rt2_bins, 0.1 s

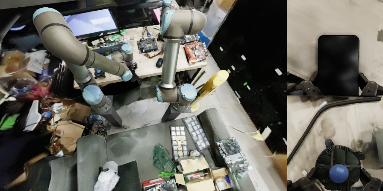R 704 -222 52, 0 0 -100, -100 -7 0, 83. L 290 87 5, 0 0 -100, 58 -82 0, 76. Camera -347 -6 991, 40 -2 -92, -3 -100 1

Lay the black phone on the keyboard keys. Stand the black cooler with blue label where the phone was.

0 128 128 128 128 128 128 132 128 128 128 128 128 128 152
